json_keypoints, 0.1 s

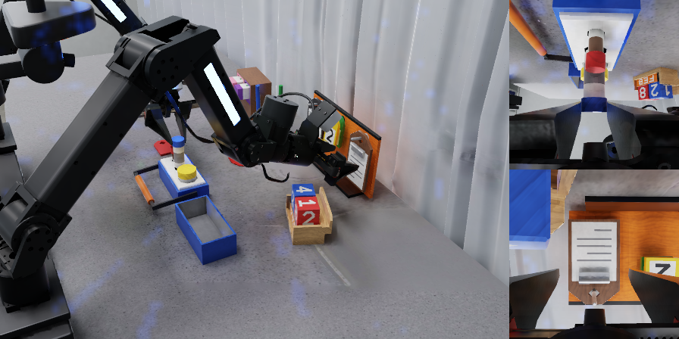R 600 -155 98, 93 -7 -36, 8 100 0, 82. L 334 50 114, -6 -86 -50, 100 -5 -2, 26. Camera 23 -833 611, 41 74 -53, 87 -49 0
{"right": {"points": [488.0, -145.8, 141.4, 595.5, -205.4, 98.1, 603.6, -103.9, 98.1]}, "left": {"points": [340.6, 153.8, 174.2, 356.6, 49.0, 113.6, 310.5, 51.4, 114.6]}}

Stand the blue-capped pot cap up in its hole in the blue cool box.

{"right": {"points": [487.9, -145.8, 141.2, 595.5, -206.1, 98.0, 603.6, -103.2, 97.9]}, "left": {"points": [341.1, 153.8, 167.3, 352.0, 49.1, 106.8, 316.3, 51.1, 107.6]}}
